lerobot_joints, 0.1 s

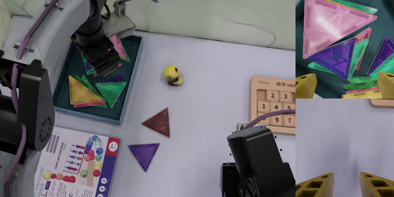R joints 27 55 45 -62 7 20, 183 -160 127, 34 3 -94, 9 -100 0, 30. L joints -9 130 111 -71 -1 37, 434 162 56, 0 1 -100, -72 -70 0, 71. Camera 56 -2 817, 35 4 -94, 11 -99 0
{"right_j1.pos": 26.7, "right_j2.pos": 55.3, "right_j3.pos": 45.3, "right_j4.pos": -61.7, "right_j5.pos": 7.2, "right_j6.pos": 20.2, "right_grip.pos": 31, "left_j1.pos": -9.1, "left_j2.pos": 130.5, "left_j3.pos": 111.0, "left_j4.pos": -71.0, "left_j5.pos": -0.7, "left_j6.pos": 36.7, "left_grip.pos": 75}

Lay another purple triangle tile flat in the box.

{"right_j1.pos": 26.7, "right_j2.pos": 55.3, "right_j3.pos": 45.3, "right_j4.pos": -61.7, "right_j5.pos": 7.2, "right_j6.pos": 20.2, "right_grip.pos": 32, "left_j1.pos": -7.5, "left_j2.pos": 133.1, "left_j3.pos": 115.6, "left_j4.pos": -72.9, "left_j5.pos": -0.3, "left_j6.pos": 45.4, "left_grip.pos": 74}
